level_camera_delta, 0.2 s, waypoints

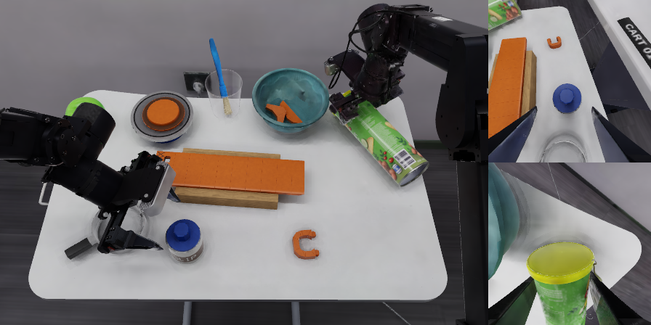R 223 671 535, -6 99 9, 86 1 51, 66. L -136 616 274, 68 71 -18, -23 -2 -97, 81. Camera 708, -1 85 53, 100 1 0

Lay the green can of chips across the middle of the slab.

R500500500500500500484 L493484505495496500507
